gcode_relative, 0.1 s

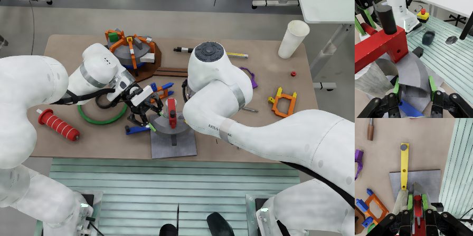R 277 -71 175, 0 0 -100, -99 -11 0, 14. L 271 63 111, -55 -67 -50, -77 64 0, 51. Camera -150 0 1036, 44 0 -90, 2 -100 1

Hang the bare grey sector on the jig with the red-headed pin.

T1 G91 G1 X-0.6 Y2.9 Z-0.5 A0.0 B0.0 C0.0 S0.3
T2 G91 G1 X0.0 Y0.0 Z0.0 A0.0 B0.0 C0.0 S11.7
